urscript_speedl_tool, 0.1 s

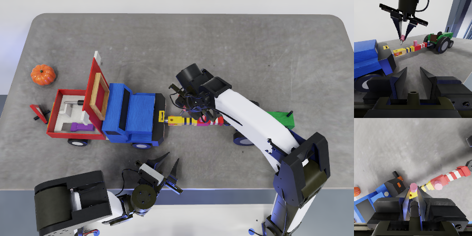R 34 725 358, -21 93 29, 77 34 -54, 17. L -12 776 203, 52 26 81, 84 3 -55, 34. Camera 835, 1 91 41, 100 -1 0

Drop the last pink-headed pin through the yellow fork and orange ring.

speedl(in_tool([-0.035, -0.013, -0.028, 0.18, 0.19, -0.62]), a=5) # right
rq_move(255) # right
speedl(in_tool([0.000, 0.000, 0.000, 0.00, 0.00, 0.00]), a=5) # left
rq_move(159) # left
